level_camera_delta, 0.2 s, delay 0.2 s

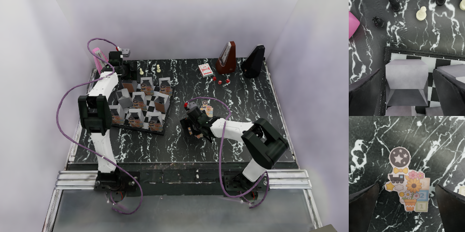R 73 934 432, -25 82 51, 90 1 43, 88. L -287 838 725, 5 69 72, 100 1 -8, 78. Camera 956, -3 88 48, 100 3 0

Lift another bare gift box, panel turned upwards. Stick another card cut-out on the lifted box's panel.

R505508495497499497501 L499517497496500500495
